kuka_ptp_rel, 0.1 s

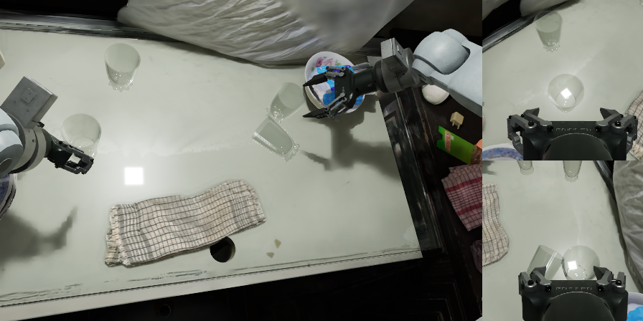R joints -136 -48 61 72 71 5 -51, 554 -255 138, 10 55 -83, 98 -18 0, 80. L joints 124 14 -65 -118 -91 41 -4, 440 251 136, 36 -28 -89, -61 -79 0, 102. Camera 148 198 868, 31 -34 -89, -11 -94 32

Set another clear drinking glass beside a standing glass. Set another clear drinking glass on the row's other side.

R: PTP_REL {A1 -1.01, A2 -1.03, A3 0.33, A4 -2.35, A5 -0.15, A6 1.34, A7 -1.96}
R: GRIP(92.0)
L: PTP_REL {A1 -2.08, A2 2.97, A3 3.00, A4 1.15, A5 -1.13, A6 -1.40, A7 1.50}
